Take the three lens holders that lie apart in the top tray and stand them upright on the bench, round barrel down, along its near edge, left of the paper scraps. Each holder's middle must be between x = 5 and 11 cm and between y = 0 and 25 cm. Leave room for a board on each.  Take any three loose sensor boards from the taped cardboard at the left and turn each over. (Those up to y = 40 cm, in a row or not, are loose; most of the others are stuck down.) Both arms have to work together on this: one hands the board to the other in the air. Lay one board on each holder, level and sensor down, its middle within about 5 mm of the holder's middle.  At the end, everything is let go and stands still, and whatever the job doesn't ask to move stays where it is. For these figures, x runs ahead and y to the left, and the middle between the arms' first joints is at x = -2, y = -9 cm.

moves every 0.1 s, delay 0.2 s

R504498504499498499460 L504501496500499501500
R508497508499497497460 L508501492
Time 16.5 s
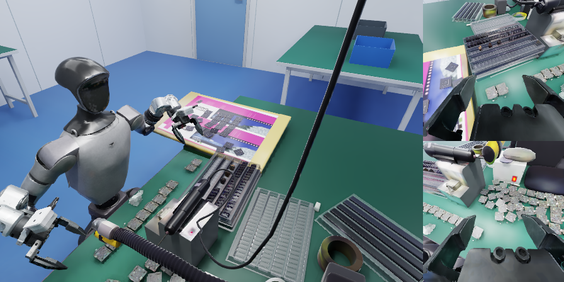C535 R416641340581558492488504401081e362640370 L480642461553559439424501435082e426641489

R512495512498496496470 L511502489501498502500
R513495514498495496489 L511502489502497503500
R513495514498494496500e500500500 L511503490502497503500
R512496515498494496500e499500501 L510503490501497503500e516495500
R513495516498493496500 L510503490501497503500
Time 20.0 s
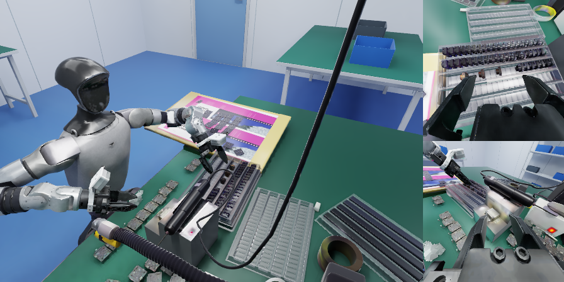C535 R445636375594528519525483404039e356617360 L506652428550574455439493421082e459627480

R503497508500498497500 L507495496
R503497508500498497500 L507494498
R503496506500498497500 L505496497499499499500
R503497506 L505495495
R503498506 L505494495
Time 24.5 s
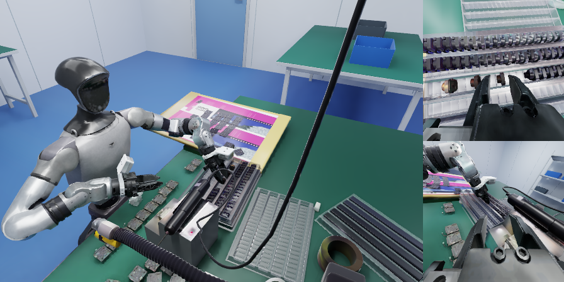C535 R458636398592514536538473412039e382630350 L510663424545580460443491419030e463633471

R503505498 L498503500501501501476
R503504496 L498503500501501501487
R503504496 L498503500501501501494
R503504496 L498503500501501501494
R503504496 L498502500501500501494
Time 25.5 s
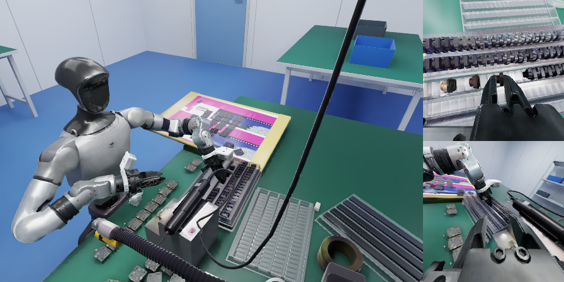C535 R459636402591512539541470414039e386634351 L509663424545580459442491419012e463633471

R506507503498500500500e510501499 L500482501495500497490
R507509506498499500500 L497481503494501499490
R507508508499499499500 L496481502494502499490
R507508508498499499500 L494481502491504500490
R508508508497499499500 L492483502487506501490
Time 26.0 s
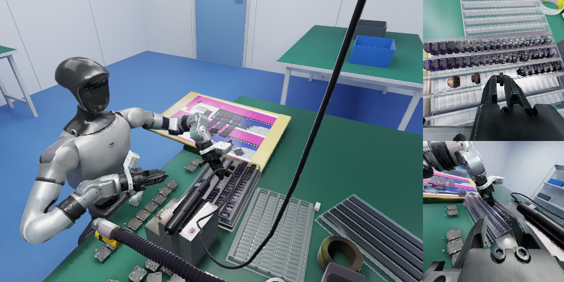C535 R461637405591510541542468415039e390636352 L507658425545578456441489420012e462632474

R508508508497499499500 L492483504486506502490
R508508508497499499500 L493482504486506501490
R508509509497499499500 L493482504486507500490
R508508508497499499500 L493484504487507500490
R508508508497499499500 L494484505487507500490e488493516
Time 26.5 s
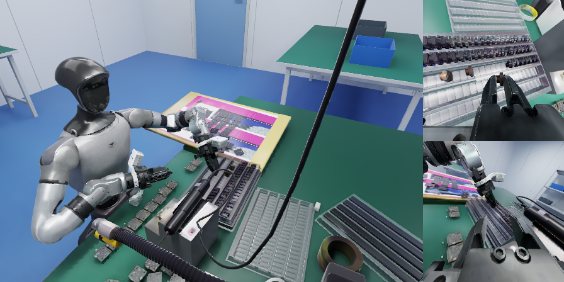C535 R463638411589508544544465417039e395639355 L501654426534572439434471430012e458631479

R507508509497499499500 L492484505486507500490e487492517
R507507509498499498500 L493485504486506499490
R507507509498499498500 L493483502485507499490
R508507509497499498500 L493483504486507499490
R508507510497498498500 L494485505487506499490
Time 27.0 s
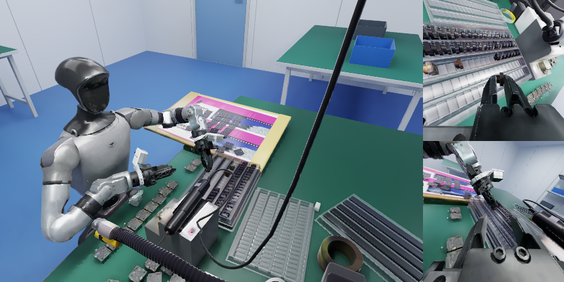C535 R465640416588506547546462419039e399642357 L495652428521560423430455445012e453630485

R507507509497499499500 L494486506487506500490
R506507508498499499500 L495486505488506499490
R506506508498499499500 L495488505489505499490
R506506506 L497489504491504498490
R506505506498499498500 L497490504492504499490
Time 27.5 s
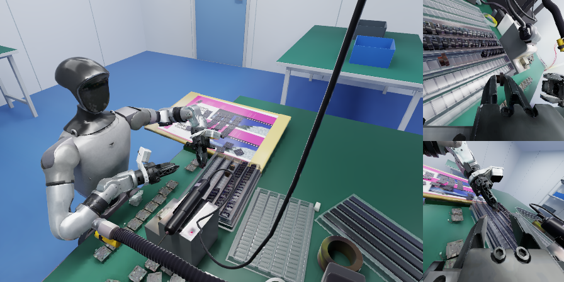C535 R467641421586504550547460422039e403644360 L489649429508545411427442463012e449630488

R505505505 L497491504492503499490
R505505505 L497492504493503499490
R505503505499499499500 L498492503493503498490
R505504503 L499493503494503498490
R505504503 L498494503494502499490
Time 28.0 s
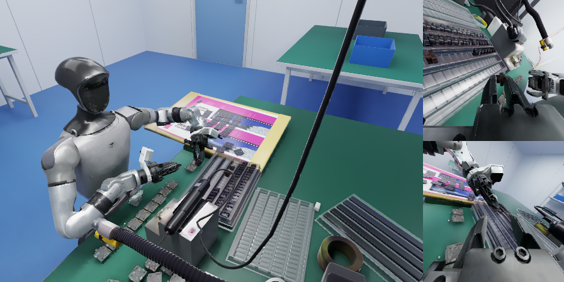C535 R469643424585503552548458423039e405644362 L486647430501535406427436475012e446630489

R504503503499500499500 L499496503496501499490
R504503502 L499496502496501499490
R504503502 L500495502496502498490
R504503503499500499500 L499495503496502498490
R504503503 L499496503497502499490
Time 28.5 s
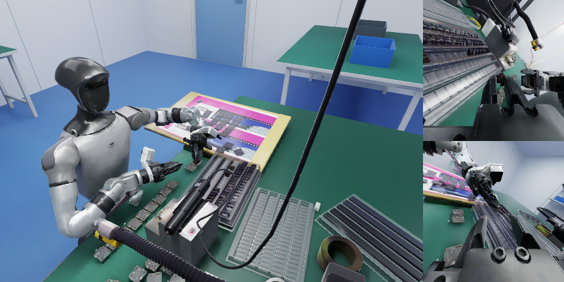C535 R469643425585503553549457424039e406645363 L484646431497528404428433483012e446631490

R504503502 L499496503497501499490
R504502502499500499500 L499496502497501499490
R504502502 L498496502496502498490
R504503502498500499500 L499496502496502498490
R504503503 L498497503496502499490
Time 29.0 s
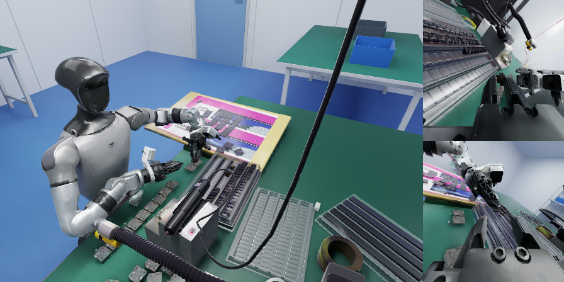C535 R470644427585502553549456425039e407645364 L482645432493523403428431489012e445631490

R504503502498500499500 L498497503496501499490
R503503502 L499497502497501499490
R503503501 L501497501
R503502500 L502498501
R503501499 L502497501
